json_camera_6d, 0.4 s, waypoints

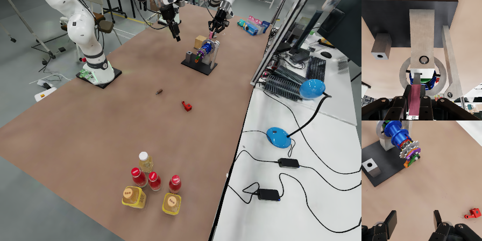R -26 -508 915, 33 59 74, 34 65 -67, 63. L 229 -631 1104, -42 90 14, 86 44 -25, 18. Camera 767, 6 -56 -83
{"right": {"position": [-0.026, -0.508, 0.915], "rotation": [0.879, -0.477, -0.015, 0.343, 0.654, -0.674], "gripper": 0.063}, "left": {"position": [0.229, -0.631, 1.104], "rotation": [0.282, -0.017, 0.959, 0.861, 0.445, -0.245], "gripper": 0.018}}

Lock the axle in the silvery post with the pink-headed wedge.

{"right": {"position": [-0.026, -0.508, 0.915], "rotation": [0.876, -0.482, -0.009, 0.348, 0.646, -0.679], "gripper": 0.063}, "left": {"position": [0.230, -0.634, 1.101], "rotation": [0.289, -0.015, 0.957, 0.859, 0.446, -0.252], "gripper": 0.000}}
